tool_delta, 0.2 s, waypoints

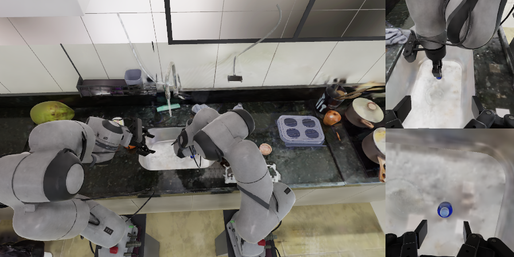R 20 1255 594, 1 100 -3, 99 -1 14, 57. L -190 1006 527, 71 70 10, 14 0 -99, 88. Camera 1158, 1 85 53, 100 -1 0

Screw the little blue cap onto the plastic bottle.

R511496527500503500498 L499500500500500500501
